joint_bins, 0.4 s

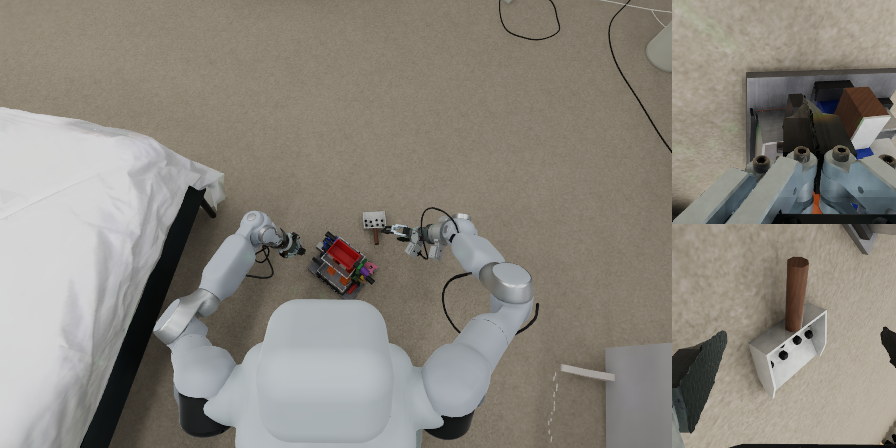R joints -8 52 -68 42 -67 36 30, 518 -208 74, 21 67 -71, 9 71 70, 92. L joints 32 -63 12 -70 -146 17 -66, 441 105 82, -1 -42 -91, 83 -50 22, 0. Camera 43 -14 1495, 34 0 -94, 1 -100 0

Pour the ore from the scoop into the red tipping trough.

127 134 128 122 128 126 127 84 128 128 128 128 128 128 128 0
